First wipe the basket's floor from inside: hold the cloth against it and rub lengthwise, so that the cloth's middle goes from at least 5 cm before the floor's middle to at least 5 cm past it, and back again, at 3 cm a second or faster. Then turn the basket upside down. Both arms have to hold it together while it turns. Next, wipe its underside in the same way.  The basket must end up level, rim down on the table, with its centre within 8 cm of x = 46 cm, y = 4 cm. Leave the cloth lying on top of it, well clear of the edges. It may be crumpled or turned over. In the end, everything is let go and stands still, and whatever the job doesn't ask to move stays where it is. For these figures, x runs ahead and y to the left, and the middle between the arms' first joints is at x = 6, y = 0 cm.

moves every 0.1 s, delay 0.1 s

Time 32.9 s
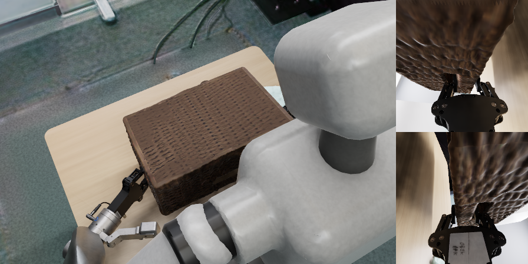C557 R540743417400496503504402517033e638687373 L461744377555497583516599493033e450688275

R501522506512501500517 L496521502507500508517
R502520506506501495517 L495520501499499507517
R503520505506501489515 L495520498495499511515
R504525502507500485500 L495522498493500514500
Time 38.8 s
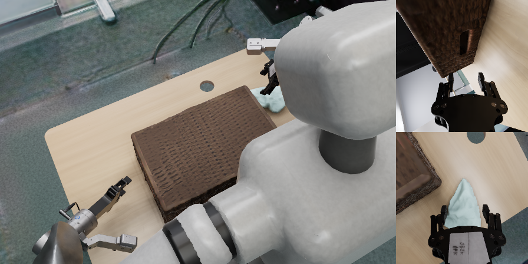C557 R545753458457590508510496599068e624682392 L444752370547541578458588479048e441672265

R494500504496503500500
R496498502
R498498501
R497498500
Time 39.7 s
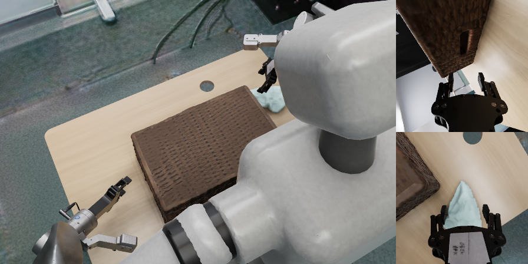C557 R543753459458591506514500599068e620682395 L444752370547541578458588479048e441672265

hold
R497508500
R494516500
R494525499
R495528499
R498529499
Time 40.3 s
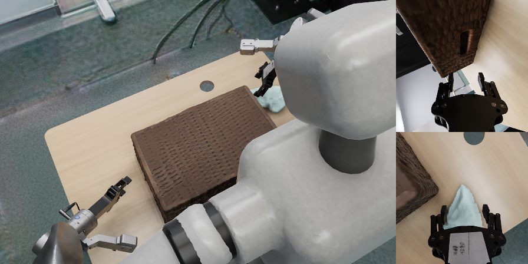C557 R541759460457590506514500599068e617684394 L444752370547541578458588479048e441672265

R500528498
R502522498
R502516498
R502509499500500499490
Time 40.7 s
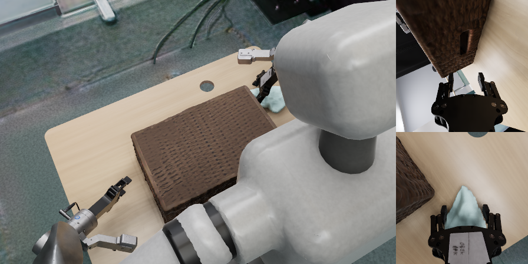C557 R540768459457590506514500599068e613686394 L444752370547541578458588479048e441672265

R502504500500500499490
R501502500501500500483
R502502500500500500486
R503503498500501499483
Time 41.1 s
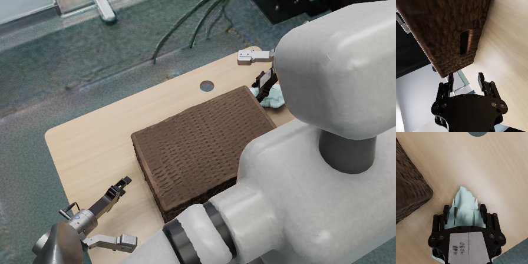C557 R540769460457590506514500599056e612686394 L444752370547541578458588479048e441672265

R503503499500501499490
R502502500500500499487
R503502500500500499490
R503502500500500499460
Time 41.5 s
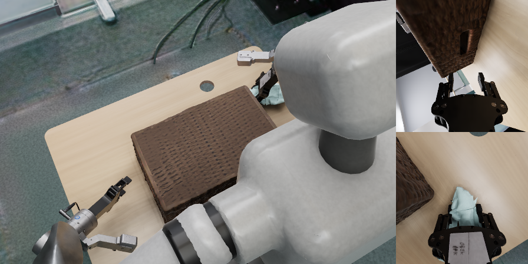C557 R540769459457590506514500599043e612687393 L444752370547541578458588479048e441672265

R502502500500500499460
R502489499500502501464
R503477499501504503471
R501456500502505506473
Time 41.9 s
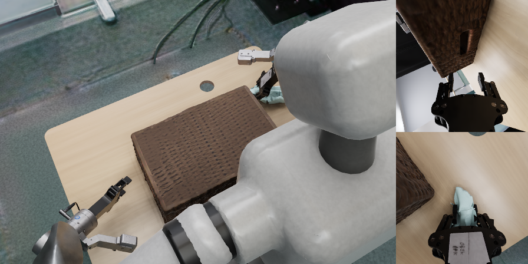C557 R541767459457590507516500599028e614686393 L444752370547541578458588479048e441672265

R498442501502506508473
R497436498503506509473
R497437494503506508490
R495440486503506508490
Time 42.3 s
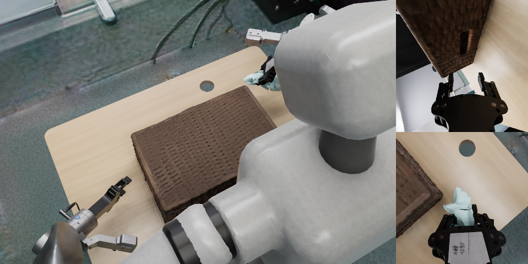C557 R540745458449585513525500597027e624685389 L445752370547541578458588479048e441672265

R493441480503506508490
R493449475502505508490
R493455476503504507490
R496475486502502504490
